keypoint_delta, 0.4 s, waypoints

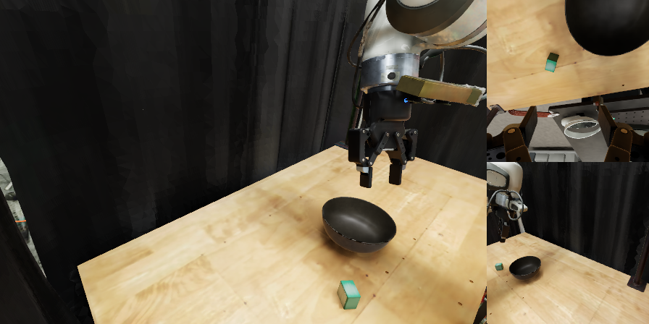R 259 254 390, 2 93 -38, 94 12 33, 71. Camera 481, 1 48 88, 100 -2 0

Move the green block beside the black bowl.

R452690496506459446507437397
